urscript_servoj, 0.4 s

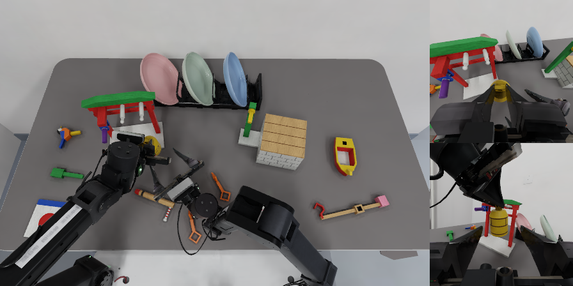R joints 60 131 54 94 18 -14, 312 132 147, 75 62 24, 61 -78 11, 78. L joints -29 65 49 -17 -16 -11, 340 175 200, 82 -12 -55, -15 -99 0, 20. Camera -3 -9 880, 45 -1 -89, 0 -100 1
servoj([1.0473, 2.2924, 0.9375, 1.6477, 0.3204, -0.2407]) # right
rq_move(22) # right
servoj([-0.5080, 1.1397, 0.8496, -0.2992, -0.2782, -0.1937]) # left
rq_move(195) # left

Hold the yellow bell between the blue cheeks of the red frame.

servoj([1.0373, 2.3332, 0.9918, 1.6234, 0.2847, -0.2480]) # right
rq_move(255) # left
